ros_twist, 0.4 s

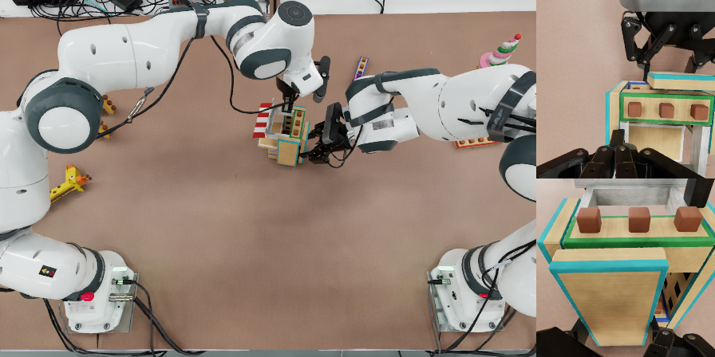R 385 -80 65, 14 73 -67, 98 -20 -2, 64. L 465 -27 171, 2 -1 -100, -98 18 -2, 1. Camera -89 23 1038, 35 1 -94, 0 -100 -1

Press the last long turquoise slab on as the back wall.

right_twist: {linear: {x: 0.005, y: 0.021, z: 0.000}, angular: {x: 0.00, y: 0.00, z: 0.00}}
right_gripper: {position: 0.023}
left_twist: {linear: {x: 0.000, y: 0.000, z: 0.000}, angular: {x: 0.00, y: 0.00, z: 0.00}}
left_gripper: {position: 0.000}
